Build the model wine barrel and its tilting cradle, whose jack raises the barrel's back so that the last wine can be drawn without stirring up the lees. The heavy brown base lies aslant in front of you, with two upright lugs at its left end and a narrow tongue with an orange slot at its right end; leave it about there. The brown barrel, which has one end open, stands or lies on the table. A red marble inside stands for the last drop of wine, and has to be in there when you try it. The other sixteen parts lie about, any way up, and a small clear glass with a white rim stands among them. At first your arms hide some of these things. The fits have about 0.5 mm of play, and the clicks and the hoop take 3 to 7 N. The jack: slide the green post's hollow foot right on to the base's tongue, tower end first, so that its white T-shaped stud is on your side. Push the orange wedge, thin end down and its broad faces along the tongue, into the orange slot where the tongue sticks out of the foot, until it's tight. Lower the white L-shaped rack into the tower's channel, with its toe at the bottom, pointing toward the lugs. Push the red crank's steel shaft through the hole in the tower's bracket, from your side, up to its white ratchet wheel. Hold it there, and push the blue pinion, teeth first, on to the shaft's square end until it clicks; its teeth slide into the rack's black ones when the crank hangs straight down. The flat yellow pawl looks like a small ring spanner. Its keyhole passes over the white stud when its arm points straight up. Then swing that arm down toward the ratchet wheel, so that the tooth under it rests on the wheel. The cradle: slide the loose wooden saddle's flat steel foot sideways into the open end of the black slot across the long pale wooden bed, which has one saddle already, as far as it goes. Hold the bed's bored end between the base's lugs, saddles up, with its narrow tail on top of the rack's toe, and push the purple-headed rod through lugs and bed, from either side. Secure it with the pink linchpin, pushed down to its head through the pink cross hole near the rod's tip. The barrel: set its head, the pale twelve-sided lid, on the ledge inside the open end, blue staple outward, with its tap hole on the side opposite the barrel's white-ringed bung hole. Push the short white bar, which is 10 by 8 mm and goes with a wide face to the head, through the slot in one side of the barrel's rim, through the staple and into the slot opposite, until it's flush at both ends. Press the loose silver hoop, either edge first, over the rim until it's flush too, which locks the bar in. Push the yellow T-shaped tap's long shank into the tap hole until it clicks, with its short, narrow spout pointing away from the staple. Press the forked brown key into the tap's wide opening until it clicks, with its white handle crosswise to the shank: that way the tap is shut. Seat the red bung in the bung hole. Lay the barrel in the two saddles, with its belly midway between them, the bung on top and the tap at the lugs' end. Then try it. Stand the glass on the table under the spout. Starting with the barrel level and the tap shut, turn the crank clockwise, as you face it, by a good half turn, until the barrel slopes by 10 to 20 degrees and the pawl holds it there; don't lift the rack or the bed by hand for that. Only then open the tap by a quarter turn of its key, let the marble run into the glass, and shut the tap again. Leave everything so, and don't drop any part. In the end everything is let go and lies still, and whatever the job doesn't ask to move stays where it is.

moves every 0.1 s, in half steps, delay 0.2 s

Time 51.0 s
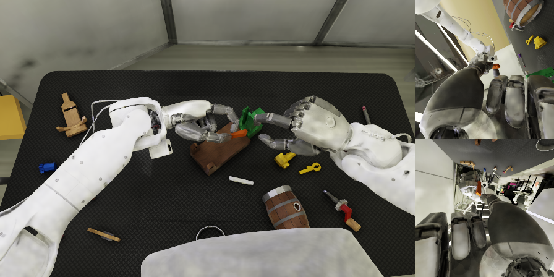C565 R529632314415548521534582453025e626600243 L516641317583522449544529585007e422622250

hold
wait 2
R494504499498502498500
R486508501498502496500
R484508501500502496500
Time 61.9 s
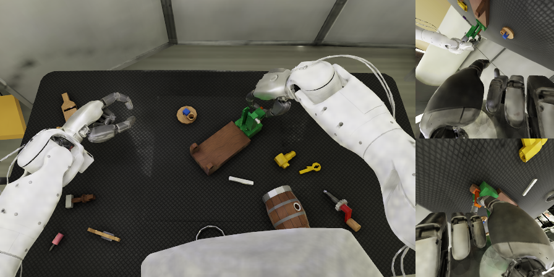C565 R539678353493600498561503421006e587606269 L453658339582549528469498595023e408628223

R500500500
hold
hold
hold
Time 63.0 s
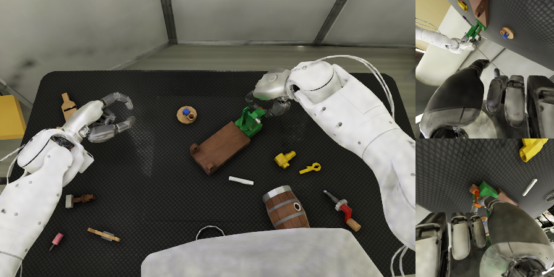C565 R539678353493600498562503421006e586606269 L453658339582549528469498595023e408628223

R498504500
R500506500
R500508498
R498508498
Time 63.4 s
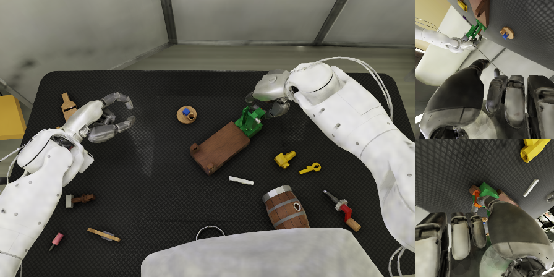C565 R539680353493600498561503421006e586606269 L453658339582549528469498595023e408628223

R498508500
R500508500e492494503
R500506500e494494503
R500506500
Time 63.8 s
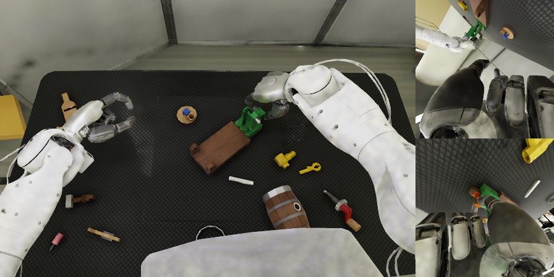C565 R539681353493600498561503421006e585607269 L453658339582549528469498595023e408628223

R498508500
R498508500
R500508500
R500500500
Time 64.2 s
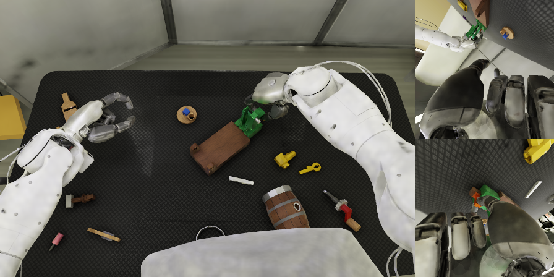C565 R539682353493600498562503421006e584607269 L453658339582549528469498595023e408628223

R500500500
hold
hold
hold
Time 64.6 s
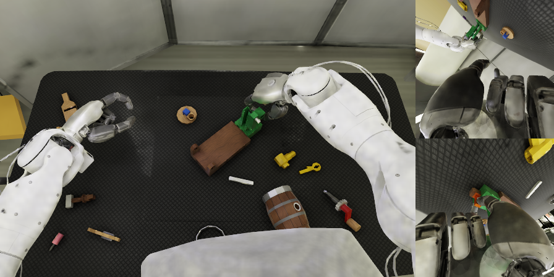C565 R539683353493600498562503421006e583607269 L453658339582549528469498595023e408628223

hold
R500500500500500500514
R500500502500500500507
R500498502500500500510
R500496502500500500507
R504494502
R504494502
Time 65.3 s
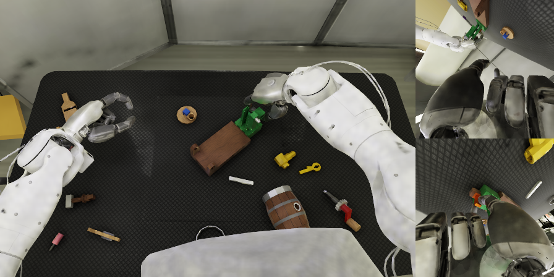C565 R539683353493600498562503421013e583607269 L453658339582549528469498595023e408628223

R504486502
R502480502
R504466502500500502507
R506456503500500502507
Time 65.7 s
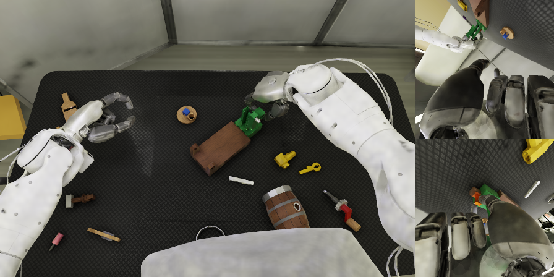C565 R539681353493600498562502421016e584606269 L453658339582549528469498595023e408628223

R506472505
R502492504
hold
hold
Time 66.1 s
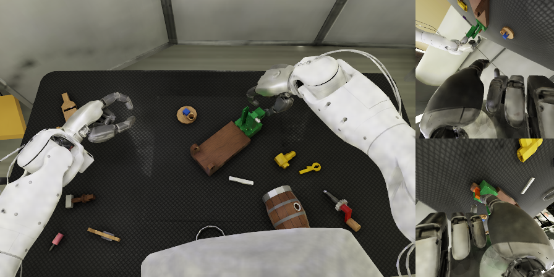C565 R540675354493600498562503421022e587603269 L453658339582549528469498595023e408628223

hold
L500500500500500500517
L500500500500500500517
L500500500500500500510
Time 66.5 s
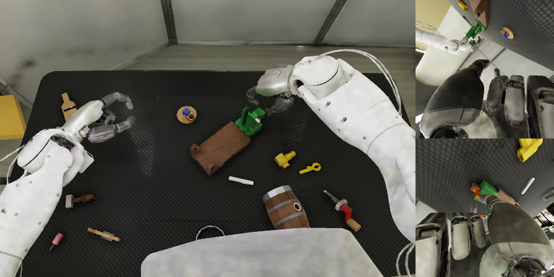C565 R540675354493600498562503421022e587603269 L453658339582549528469498595027e408628223

hold
hold
hold
L500498500e500498500
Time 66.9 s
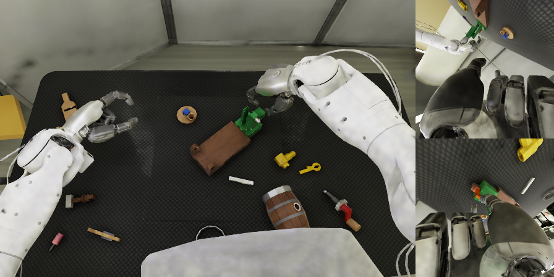C565 R540675354492600498562503421022e587603269 L453658339582549528469498595039e408627223

L502496502502502504500e496492504
L502494502501504510500e489482509
L500492502501504516500e481470510
L494492501500504522500e477460512
L486492501500504526500e473452512
L474494498500502528500e471444508
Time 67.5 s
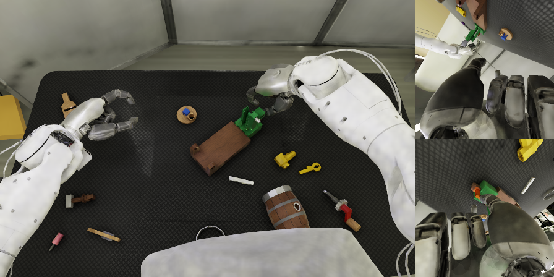C565 R540675354492600498562503421022e587603269 L454657340579555526471496596040e406624225

L460496495499500530500e470438503
L445500489497496534500e468432497
L427502484495492536500e469428489
L408502476495490534500e470428479
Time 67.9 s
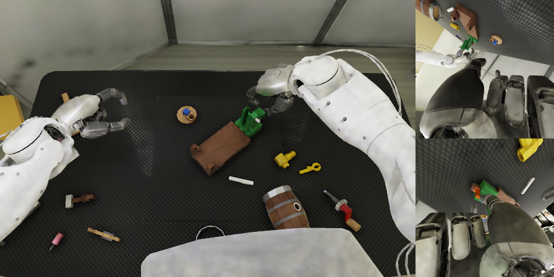C565 R540675354492600498562503421022e587603269 L449656339567570524475491596040e400613226

L390502468495484534500e473428467
L375504457493480532500e476430458
L366506444494476528500e478436448
L361506432494472526500e484444436
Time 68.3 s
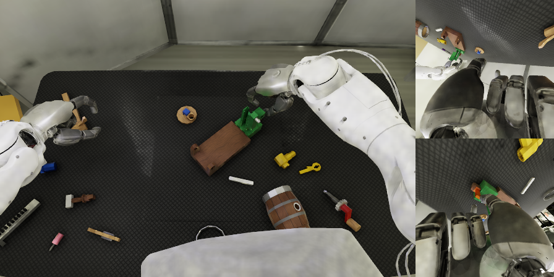C565 R540675354492600498562503421022e587603269 L427658332542587525469488594040e393596221

L362508420492468521500e488452431
L368514408493466515500e492462427
L380520399491464511500e499472424
L397524395492464505500e503486420
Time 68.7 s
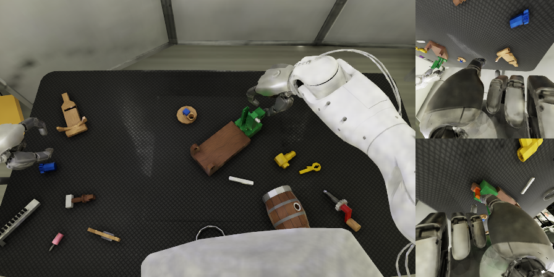C565 R540675354492600498562503421022e587603269 L398660317521594526452486587040e389585207

L417528394494464501500e507496420
L437534396496466498500e510502427
L456538402497468494500e514508431
L472542409495470492500e515514439
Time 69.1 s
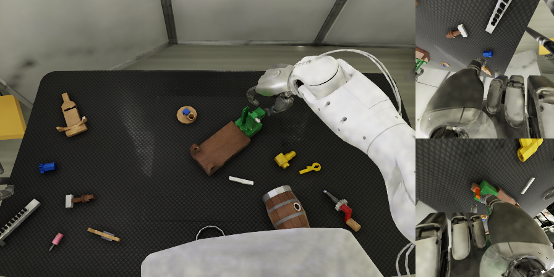C565 R540675354492600498562503421022e587603269 L380666297511596524434489574040e390581193

L487540423497476492500e515518447
L497536438499480492500e514518457
L502530450499482492500e513516467
L505522466499488492500e510512477
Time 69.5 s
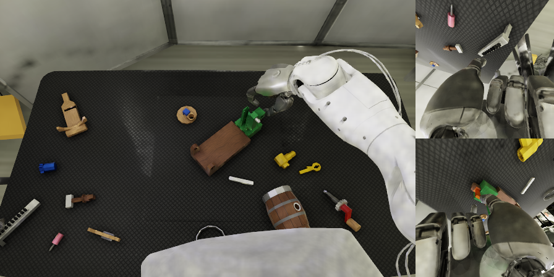C565 R540675354492600498562503421022e587603269 L373675276511597524418496557040e393584179

L504514482500494496500e505508486
L503506492e503504494
hold
hold
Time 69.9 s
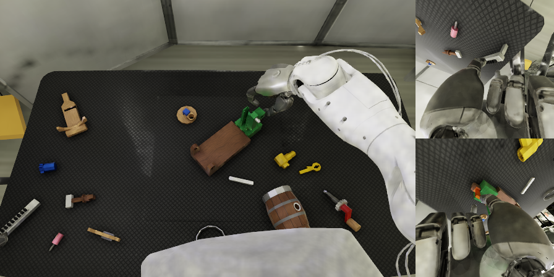C565 R540675354492600498562503421022e587603269 L374680269513596524414499551040e395587175

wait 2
L502510504498498500495
L503522508498498500495
L505526510
L505526508e487490539
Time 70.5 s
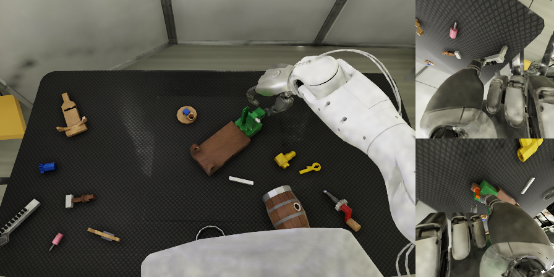C565 R540675354492600498562503421022e587603269 L374681270513596523414500550039e394587176

L505522508e487488539
L505520507
L503514506500500498494
L503510506500500498494
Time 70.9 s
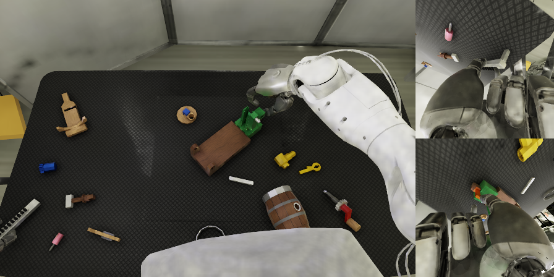C565 R540675354492600498562503421022e587603269 L375686271513596523413500550038e392586183

L504504504500500500490
L502502504500500500493
L502500504500500500490
L501500506500502500494
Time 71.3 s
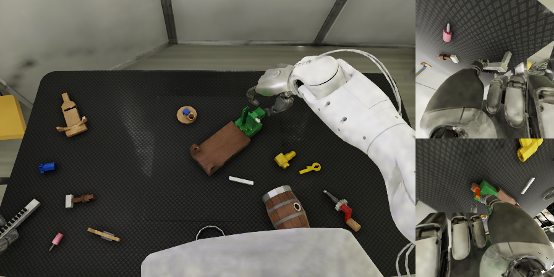C565 R540675354492600498562503421022e587603269 L375688272514596523413500550025e391586186

L502500504500500500482e497492512
L504500500500500500484e497492510
L502500498500500500485
L500500500500500500485
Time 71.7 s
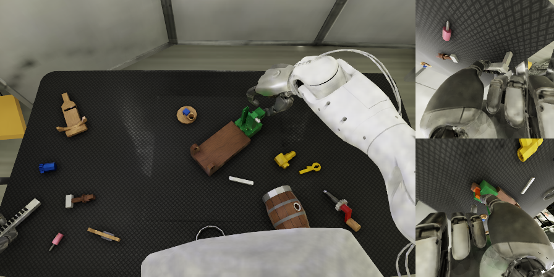C565 R540675354492600498562503421022e587603269 L376688273514596523413500550018e391586187

L500490500
L500480500
L500440498
L500404498
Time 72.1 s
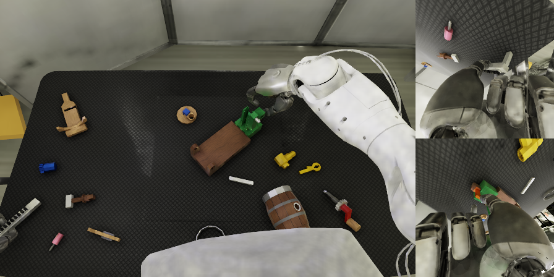C565 R540675354492600498562503421022e587603269 L376687273514596523414500550018e391585185

L496390498
L496390498e522470450
L496438498e512474477
L498488496
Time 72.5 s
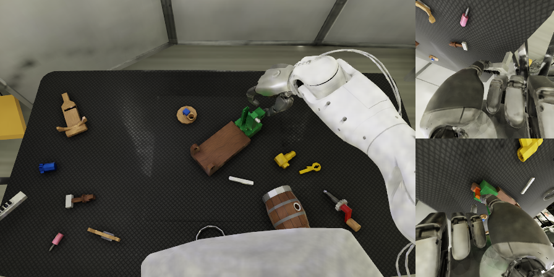C565 R540675354492600498562503421022e587603269 L376667273514596524414500550018e395583174

hold
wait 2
R500452500
R500406500
R504388504502502500516
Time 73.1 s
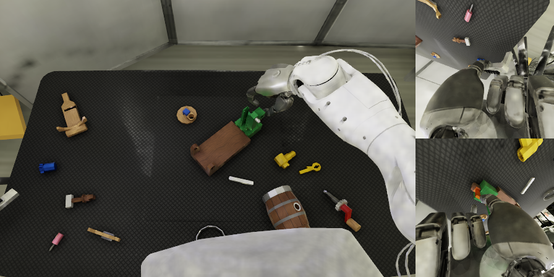C565 R540673354492600498562503421022e588601269 L376662273513596523413500550018e396580171

R504390502502500500516
R504436502500500500509
R502482500
hold
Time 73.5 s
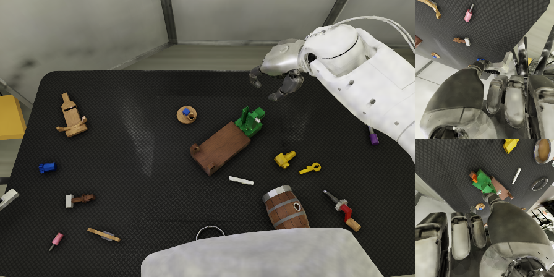C565 R540653354492600498562503421036e594592269 L376662273513596523413500550018e396580171

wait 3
Re502500500
R496500500500502502500e504500498
R492498497499502506500e506500499
R490496495499504510500e508500497
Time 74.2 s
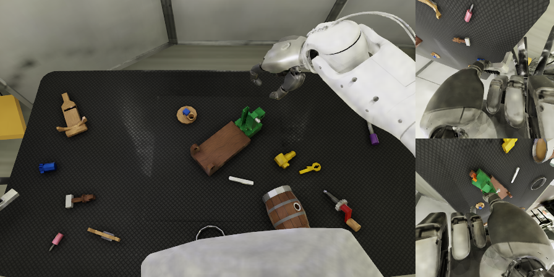C565 R540651354492600498561503421037e594591268 L376662273514596523413500550018e396580171

R488496495497506514500e510502495
R487494493497506516500e512504495
R483492490496508520500e515504493
R483488490494510522500e515502493
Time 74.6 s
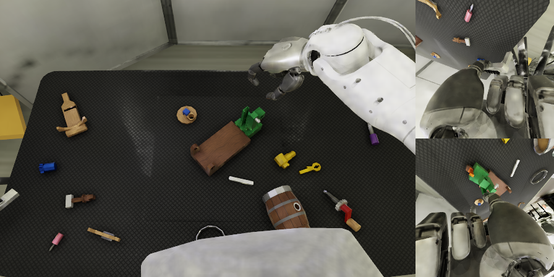C565 R538650353485599496559506419037e596591268 L376662273514596523413500550018e396580171

R483488490492512523500e515504493
R483486492492512527500e517504491
R485484491489514529500e519504490
R487482491487518529500e523504488
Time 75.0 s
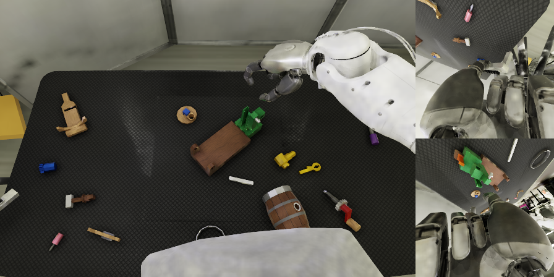C565 R533647351466594493550512414037e600592266 L376662273514596523413500550018e396580171

R489480491487520529500e523504486
R491480491485520531500e523506486
R495480493481522532500e523506486
R499478494479524534500e525504484
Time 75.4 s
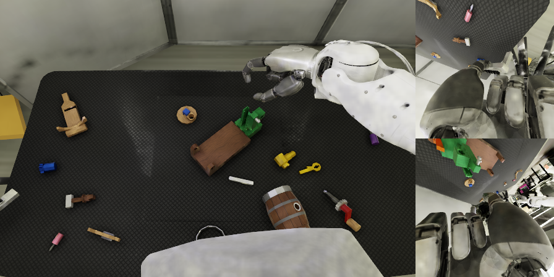C565 R530644349447585491537513408037e604592264 L376662273514596523413500550018e396580171

R503478494479526534500e528504482
R508482497475528532500e528504480
R512484495471528532500e526504480
R514488495469528533500e526504478
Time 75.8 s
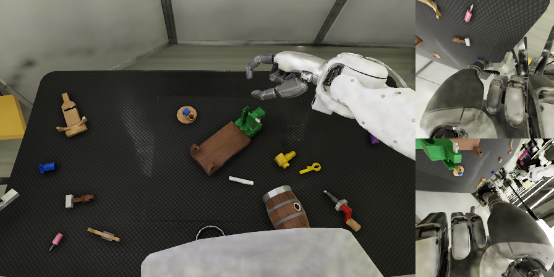C565 R529639347426567491517506402037e609593261 L376662273514596523413500550018e396580171

R518492496467530533500e526504478
R523496494465530531500e528504476
R525500490463528531500e526504476
R525504488459528531500e526504474
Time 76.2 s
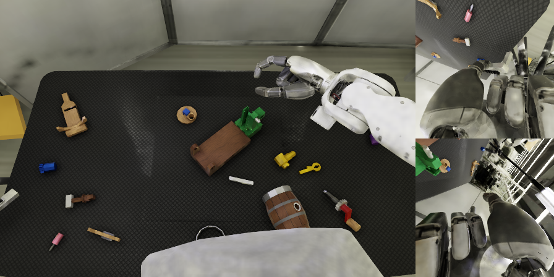C565 R533635346409541497495480402037e615594256 L376662273514596523413500550018e396580171

R527510486457528530500e524504474
R526514482455526528500e524502474
R524518478453524528500e524502474
R522520474453524528500e523502472
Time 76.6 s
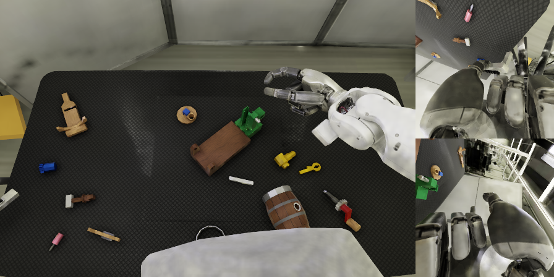C565 R538636343402519507484449416037e621595250 L376662273514596523413500550018e396580171

R521524468451522528500e523502472
R519524464451520528500e521500472
R515524461452518526500e520500474
R510522459452516526500e518500474
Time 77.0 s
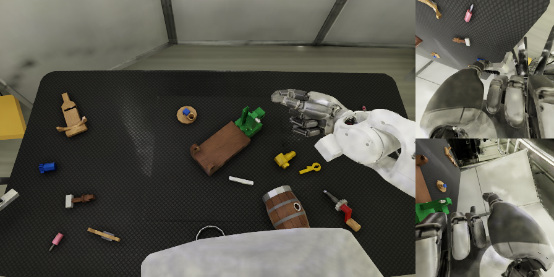C565 R542641337402503520486419443037e625595245 L376662273514596523413500550018e396580171

R506520454452514526500e518500474
R504518452452512526500e516500473
R502516450454510526500e516500473
R498512450456510524500e514500475
